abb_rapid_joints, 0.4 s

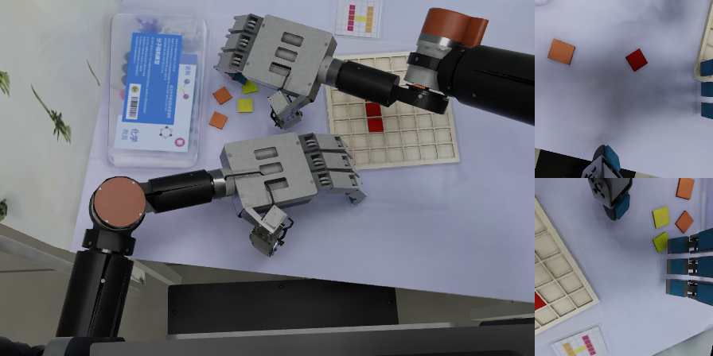R joints -27 106 125 24 -95 -35 13, 496 11 28, 12 -20 -97, -87 -50 0, 76, tips -100 -52 143, -123 -145 145, -95 -161 142, -67 -177 139. L joints -83 -111 -76 94 -49 -66 -102, 271 -3 33, -12 15 -98, 70 -69 -19, 142, tips -105 37 147, -155 202 129, -125 219 128, -94 234 127. Camera 85 36 907, 28 -1 -96, -4 -100 0
T_ROB_R: MoveAbsJ [-27.2,105.6,125.0,23.8,-95.1,-34.8,13.4], vmax, fine, tool0;
T_ROB_R: g_MoveTo 75.8;
T_ROB_R: Set_thumb [-100.4,-52.4,143.3];
T_ROB_R: Set_index [-122.6,-145.0,144.7];
T_ROB_R: Set_middle [-94.9,-161.4,142.0];
T_ROB_R: Set_ring [-67.2,-177.4,138.8];
T_ROB_L: MoveAbsJ [-82.9,-111.5,-75.6,93.8,-48.8,-65.7,-102.5], vmax, fine, tool0;
T_ROB_L: g_MoveTo 141.8;
T_ROB_L: Set_thumb [-104.9,36.8,146.9];
T_ROB_L: Set_index [-154.8,201.5,129.3];
T_ROB_L: Set_middle [-125.0,218.5,128.1];
T_ROB_L: Set_ring [-94.5,234.4,126.8];

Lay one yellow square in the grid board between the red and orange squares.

T_ROB_R: MoveAbsJ [-25.7,100.5,128.6,31.2,-95.0,-35.6,7.5], vmax, fine, tool0;
T_ROB_R: g_MoveTo 79.4;
T_ROB_R: Set_thumb [-101.0,-52.7,143.2];
T_ROB_R: Set_index [-127.0,-151.2,144.8];
T_ROB_R: Set_middle [-94.5,-160.7,141.9];
T_ROB_L: g_MoveTo 141.9;
T_ROB_L: Set_index [-154.2,200.7,129.9];
T_ROB_L: Set_middle [-124.6,217.9,128.4];
T_ROB_L: Set_ring [-94.2,233.9,127.1];
